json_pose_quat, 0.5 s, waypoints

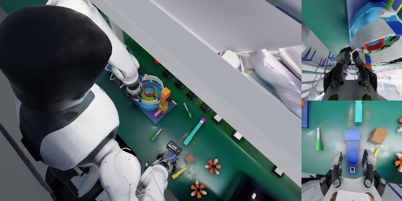R 189 -325 50, 59 7 -80, 12 -99 1, 64. L 279 -1 143, 0 -25 -97, 100 -1 1, 3. Camera 54 -318 1131, 24 25 -94, 71 -70 0
{"right": {"position": [0.189, -0.325, 0.050], "rotation": [0.016, -0.948, -0.057, -0.312], "gripper": 0.064}, "left": {"position": [0.279, -0.001, 0.143], "rotation": [0.092, 0.705, 0.698, -0.089], "gripper": 0.003}}

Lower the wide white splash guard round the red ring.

{"right": {"position": [0.190, -0.325, 0.050]}, "left": {"position": [0.279, 0.000, 0.132], "rotation": [0.093, 0.705, 0.698, -0.088], "gripper": 0.000}}
